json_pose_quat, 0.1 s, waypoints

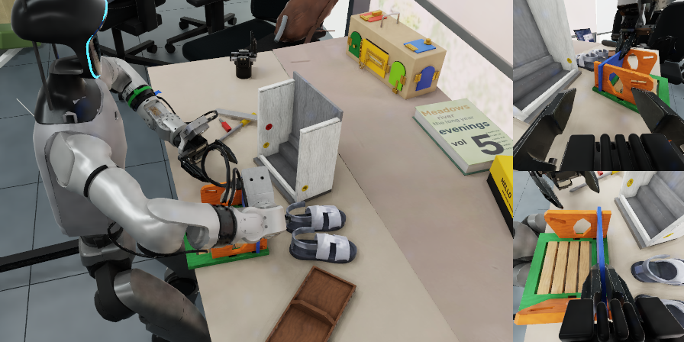R 289 -113 65, -3 75 -67, 100 3 -2, 6. L 247 33 65, 57 -80 -16, -81 -58 1, 79. Camera 159 -756 767, 16 73 -67, 98 -21 0
{"right": {"position": [0.289, -0.113, 0.065], "rotation": [0.298, -0.640, -0.651, -0.280], "gripper": 0.006}, "left": {"position": [0.247, 0.033, 0.065], "rotation": [0.298, 0.679, -0.346, 0.575], "gripper": 0.079}}

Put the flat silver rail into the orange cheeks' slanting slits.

{"right": {"position": [0.288, -0.113, 0.063], "rotation": [0.296, -0.643, -0.649, -0.279], "gripper": 0.000}, "left": {"position": [0.250, 0.048, 0.065], "gripper": 0.039}}
